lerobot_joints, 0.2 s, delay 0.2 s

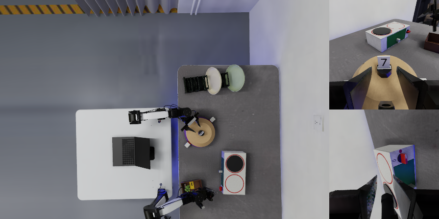R joints 14 69 32 12 14 108, 374 -255 154, 91 -4 -42, -40 23 -89, 28. L joints 5 45 24 -6 45 23, 260 194 173, 66 -66 -35, -71 -70 -2, 47. Camera 63 333 2005, -1 0 -100, 100 -2 -1
{"right_j1.pos": 14.1, "right_j2.pos": 68.7, "right_j3.pos": 32.5, "right_j4.pos": 12.1, "right_j5.pos": 13.9, "right_j6.pos": 108.4, "right_grip.pos": 31, "left_j1.pos": 4.6, "left_j2.pos": 45.0, "left_j3.pos": 23.6, "left_j4.pos": -6.2, "left_j5.pos": 45.0, "left_j6.pos": 22.9, "left_grip.pos": 53}

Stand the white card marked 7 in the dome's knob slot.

{"done": true}
